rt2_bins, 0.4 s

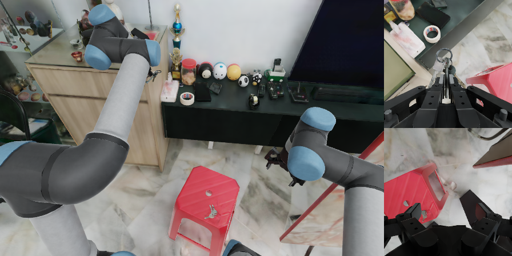R 327 -257 329, -1 0 -100, -69 -72 1, 85. L 685 293 498, 35 -33 -88, -70 -71 -1, 6. Camera -64 55 963, 68 3 -73, 8 -100 3

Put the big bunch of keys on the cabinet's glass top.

0 128 128 128 128 128 128 0 163 164 159 127 127 187 255
